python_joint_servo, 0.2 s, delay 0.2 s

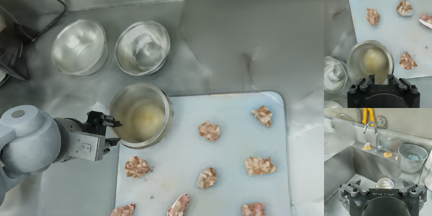R joints -130 35 109 91 39 -22 -75, 309 -591 240, 72 38 -57, 48 -88 2, 102. L joints 65 37 -3 -128 -28 12 32, 355 375 133, 32 -5 -95, -93 16 -33, 29. Camera 153 11 873, 31 33 -89, 10 -95 -31
right.servo_j([-2.264, 0.608, 1.899, 1.589, 0.685, -0.389, -1.303])
right.gripper.move(0.102)
left.servo_j([1.142, 0.644, -0.045, -2.235, -0.497, 0.208, 0.560])
left.gripper.move(0.029)

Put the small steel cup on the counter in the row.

left.servo_j([1.066, 0.687, 0.054, -2.311, -0.488, 0.193, 0.520])
left.gripper.move(0.030)
